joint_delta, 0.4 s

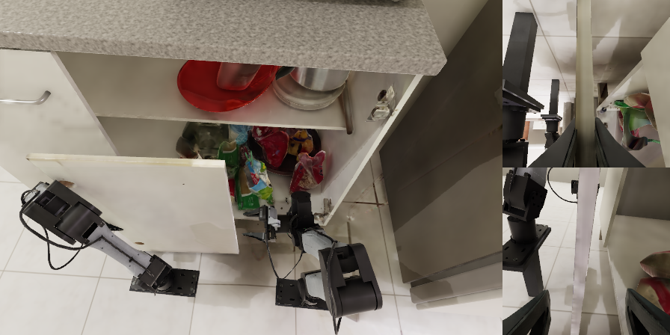R joints 15 76 15 22 -75 -44, 171 -17 163, -5 99 -16, 99 7 11, 59. L joints 65 119 79 -91 19 -21, 143 406 107, 4 -71 -70, 100 6 -1, 12. Camera -129 -43 1022, 51 3 -86, 9 -100 2

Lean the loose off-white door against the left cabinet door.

R554526468624549648501 L502502498506497508488
